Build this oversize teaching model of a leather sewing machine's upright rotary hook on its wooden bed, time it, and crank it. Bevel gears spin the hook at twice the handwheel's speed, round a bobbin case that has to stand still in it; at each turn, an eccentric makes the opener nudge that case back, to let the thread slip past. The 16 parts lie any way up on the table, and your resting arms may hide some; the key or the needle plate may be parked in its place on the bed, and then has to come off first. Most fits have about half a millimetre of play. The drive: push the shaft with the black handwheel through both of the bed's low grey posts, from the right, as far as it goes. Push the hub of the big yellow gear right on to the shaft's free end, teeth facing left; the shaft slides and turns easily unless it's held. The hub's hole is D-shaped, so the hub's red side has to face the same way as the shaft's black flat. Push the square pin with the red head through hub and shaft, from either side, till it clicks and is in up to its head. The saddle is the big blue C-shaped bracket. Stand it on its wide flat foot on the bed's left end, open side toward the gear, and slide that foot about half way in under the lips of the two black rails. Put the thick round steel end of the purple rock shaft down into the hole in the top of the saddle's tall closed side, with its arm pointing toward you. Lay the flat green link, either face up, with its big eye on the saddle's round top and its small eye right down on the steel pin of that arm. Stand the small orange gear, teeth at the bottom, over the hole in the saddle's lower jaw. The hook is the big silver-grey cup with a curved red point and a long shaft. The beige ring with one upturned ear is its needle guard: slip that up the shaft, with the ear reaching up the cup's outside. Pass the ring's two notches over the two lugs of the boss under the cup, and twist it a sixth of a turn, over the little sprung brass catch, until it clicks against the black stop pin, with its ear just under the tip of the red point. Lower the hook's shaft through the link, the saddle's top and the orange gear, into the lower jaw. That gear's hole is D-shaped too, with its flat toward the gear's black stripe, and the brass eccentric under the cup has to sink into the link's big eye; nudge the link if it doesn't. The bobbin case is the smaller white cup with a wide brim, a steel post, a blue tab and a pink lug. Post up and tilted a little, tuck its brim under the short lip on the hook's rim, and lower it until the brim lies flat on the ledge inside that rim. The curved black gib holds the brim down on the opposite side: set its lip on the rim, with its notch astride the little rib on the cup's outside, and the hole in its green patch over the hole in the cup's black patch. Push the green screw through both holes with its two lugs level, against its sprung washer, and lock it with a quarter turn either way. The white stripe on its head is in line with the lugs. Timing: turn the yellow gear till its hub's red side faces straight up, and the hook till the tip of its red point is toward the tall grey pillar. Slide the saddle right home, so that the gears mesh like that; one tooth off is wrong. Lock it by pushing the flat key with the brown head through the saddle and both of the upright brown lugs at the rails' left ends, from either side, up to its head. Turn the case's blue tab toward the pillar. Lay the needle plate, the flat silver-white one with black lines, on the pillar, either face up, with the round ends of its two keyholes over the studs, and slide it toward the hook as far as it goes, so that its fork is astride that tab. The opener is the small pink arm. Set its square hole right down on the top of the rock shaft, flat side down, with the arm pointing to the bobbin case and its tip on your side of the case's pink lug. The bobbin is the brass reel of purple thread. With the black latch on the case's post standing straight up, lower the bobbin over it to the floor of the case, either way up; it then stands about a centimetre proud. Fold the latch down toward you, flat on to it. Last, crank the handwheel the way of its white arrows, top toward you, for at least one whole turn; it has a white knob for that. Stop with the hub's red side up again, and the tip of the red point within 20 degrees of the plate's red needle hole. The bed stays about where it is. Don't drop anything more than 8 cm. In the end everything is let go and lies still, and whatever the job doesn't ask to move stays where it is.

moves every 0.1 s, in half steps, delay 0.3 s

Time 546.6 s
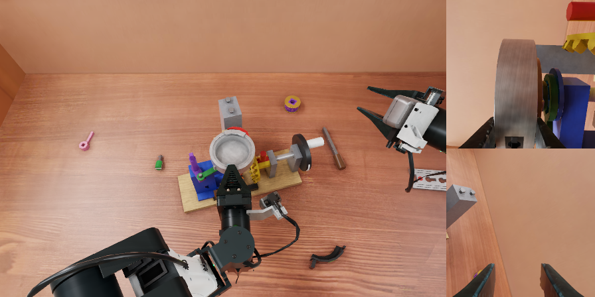C560 R555603333429519568534425556033 L498645323498501600501600499026

L504502504498492500507
L510502503498478500500
L512504505498466500500
L514506505500460500500
L502506506500482500500
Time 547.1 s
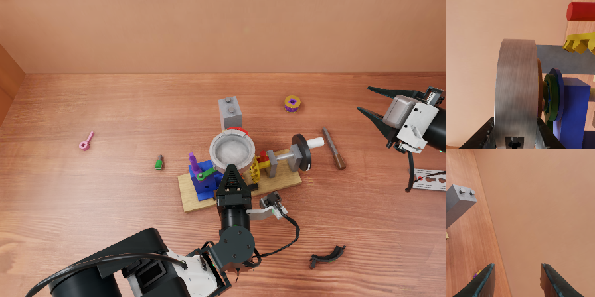C560 R555603333429519568534425556033 L499645323495502600501600498026

L492506507500506500500
L490506507500516500500
L490506505500530502500
L488508505498538502500
L494508504498530502500
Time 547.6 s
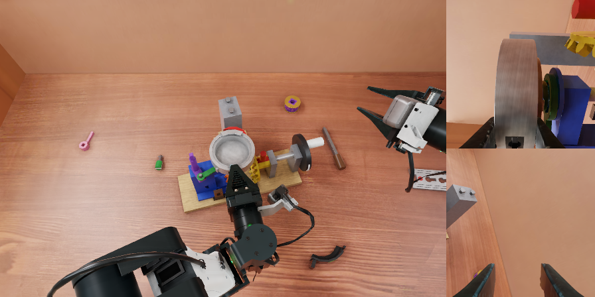C560 R555603333429519568534425556033 L499645323485501599501600499026

L502510502498518502500
L504510502498508500500
L502510502498506500500
L502510504498506500500
L502510504498506502500
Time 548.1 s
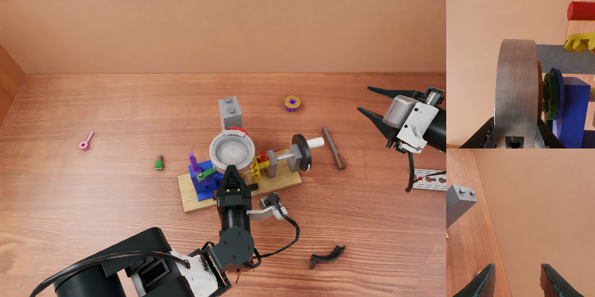C560 R555603333429519568534425556033 L498645323498500600501600500026

L502510504498506502500
L502510502498506502500
L502510504498506502500
L502510504498506502500
L502510504498506502500
L502510504498506502500
L502510504498506502500
L502510504498506500500
L502510502
L502508502
L502510502
L502510502
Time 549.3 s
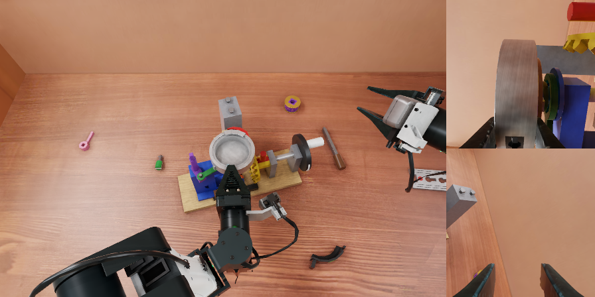C560 R555603333429519568534425556033 L498645323499500600501600500026

L500500502500500498490
L498490502502498496490
L498490502
L498492502
L498492502
L498492502
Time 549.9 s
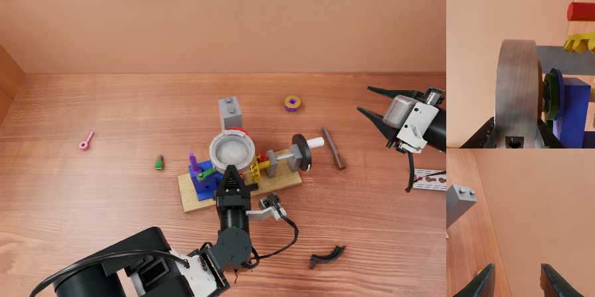C560 R555603333429519568534425556033 L498645323499500600501600500026

L498490502
L498492502
L498492502
L498492502
L498492502
L498492502
L500492502
L500492502
L500496502500500498490
L500502500500500500490
L500500500500500500524
L500502500500500500524
L500502500500500500516
L498502500
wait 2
L498502504498494504500
